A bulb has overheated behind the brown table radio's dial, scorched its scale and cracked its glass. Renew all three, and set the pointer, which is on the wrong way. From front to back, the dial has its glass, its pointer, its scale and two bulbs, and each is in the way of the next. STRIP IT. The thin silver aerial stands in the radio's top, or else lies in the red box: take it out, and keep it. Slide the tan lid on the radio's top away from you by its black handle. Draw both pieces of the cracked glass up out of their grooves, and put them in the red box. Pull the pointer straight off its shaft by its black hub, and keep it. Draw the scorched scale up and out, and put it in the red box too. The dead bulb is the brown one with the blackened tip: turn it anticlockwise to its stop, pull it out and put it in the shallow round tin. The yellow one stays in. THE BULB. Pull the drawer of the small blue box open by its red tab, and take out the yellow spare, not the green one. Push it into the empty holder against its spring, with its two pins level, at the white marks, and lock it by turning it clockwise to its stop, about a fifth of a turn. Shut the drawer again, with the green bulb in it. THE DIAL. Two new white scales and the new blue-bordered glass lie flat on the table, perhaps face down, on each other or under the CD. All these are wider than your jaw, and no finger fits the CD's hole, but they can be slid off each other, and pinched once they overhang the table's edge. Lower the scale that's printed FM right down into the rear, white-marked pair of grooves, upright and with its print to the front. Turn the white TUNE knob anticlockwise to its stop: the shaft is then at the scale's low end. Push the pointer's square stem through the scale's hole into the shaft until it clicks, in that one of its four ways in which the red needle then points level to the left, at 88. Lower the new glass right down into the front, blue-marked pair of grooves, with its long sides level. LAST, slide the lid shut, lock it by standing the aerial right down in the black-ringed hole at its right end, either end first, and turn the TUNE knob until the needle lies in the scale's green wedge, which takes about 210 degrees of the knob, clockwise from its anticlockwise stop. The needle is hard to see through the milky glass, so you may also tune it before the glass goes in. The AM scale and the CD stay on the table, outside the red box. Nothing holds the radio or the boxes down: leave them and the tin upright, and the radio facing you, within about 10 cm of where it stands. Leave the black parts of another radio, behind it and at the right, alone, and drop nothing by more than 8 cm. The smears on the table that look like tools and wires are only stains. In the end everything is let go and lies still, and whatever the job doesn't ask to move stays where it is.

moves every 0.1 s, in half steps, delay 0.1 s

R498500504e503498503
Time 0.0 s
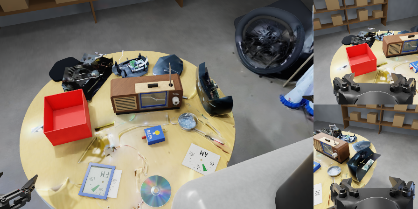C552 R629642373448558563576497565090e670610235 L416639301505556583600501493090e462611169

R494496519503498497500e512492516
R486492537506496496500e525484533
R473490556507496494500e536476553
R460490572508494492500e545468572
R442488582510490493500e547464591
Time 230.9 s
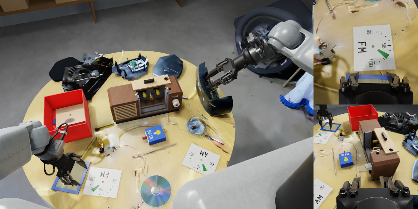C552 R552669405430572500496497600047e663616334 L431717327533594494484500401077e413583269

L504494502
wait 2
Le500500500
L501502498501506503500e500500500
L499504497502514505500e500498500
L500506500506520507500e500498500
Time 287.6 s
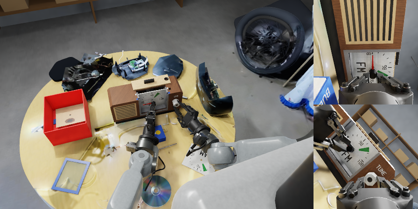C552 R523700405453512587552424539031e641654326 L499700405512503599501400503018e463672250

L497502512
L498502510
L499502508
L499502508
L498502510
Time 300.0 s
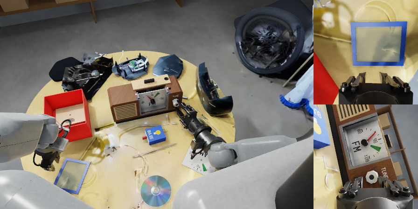C552 R524701405453512587518404523037e641653327 L401717337483598503482500402034e421571283

R495494502499500502488
R494498499499500502488
R494498499499500502488
R496498500499500502494
R496498500499500502494
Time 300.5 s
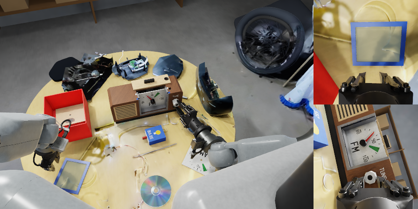C552 R524700405453512587518404522032e641653326 L401717337483598503482500402034e421571283

R494498499479504537494
R494498499459510574504
R496500500451512586500
R496498500451514586500
R497498501451514586500
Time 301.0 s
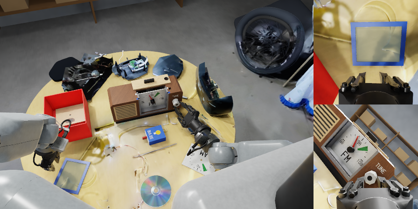C552 R524700405452512587567441545033e642657319 L401717337483598503482500402034e421571283

R496498500453512586500
R496496500453512586500
R497496501453512586500
R497492501453514586500
R499490502454514585500
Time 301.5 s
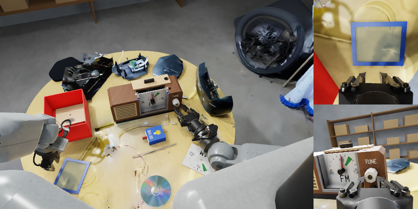C552 R523702405451514586586528544030e641662309 L401717337483598503482500402034e421571283

R500488504476510549504
R501488507496504514500
R501490507501502503517
R501490507501502503517
R501488507501502503513
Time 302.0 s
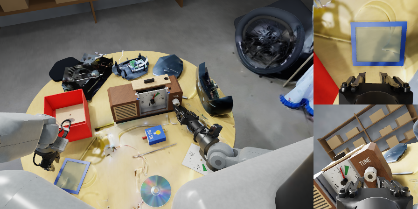C552 R523702404452514586579549536042e641664305 L401717337483598503482500402034e421571283

R501488507
R501488507
R499488506
R499488506
R498490505
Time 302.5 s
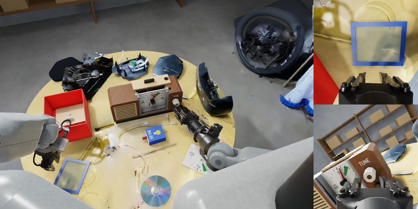C552 R523702405452514587579549536045e641664305 L401717337483598503482500402034e421571283

R498490505
R498490504
R498490504
R498490504
R498490504
R498490505
R498494504
R499496502
R499496502
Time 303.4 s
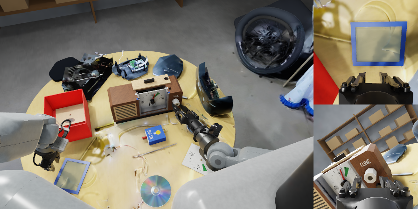C552 R523701405452513587579550536045e640664306 L401717337483598503482500402034e421571283

R499496502
R499496502
R499496502
R499496502
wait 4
R499500502521494463500
R500500500541490426500
R502502501547488414500
R502504501547486414500
R504502502528492451494
